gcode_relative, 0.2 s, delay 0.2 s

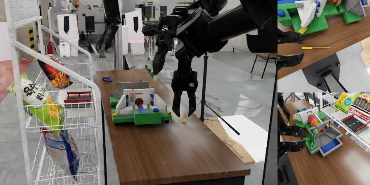R 353 -201 148, 38 36 -85, -53 -67 -52, 8. L 327 96 56, -13 -30 -95, -92 40 0, 27. Camera 698 1046 438, -20 -94 -29, -98 21 0

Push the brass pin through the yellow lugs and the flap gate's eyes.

T1 G91 G1 X5.7 Y-1.3 Z0.4 A-3.1 B-2.6 C6.8 S0.0
T2 G91 G1 X0.0 Y0.0 Z0.0 A0.0 B0.0 C0.0 S27.0
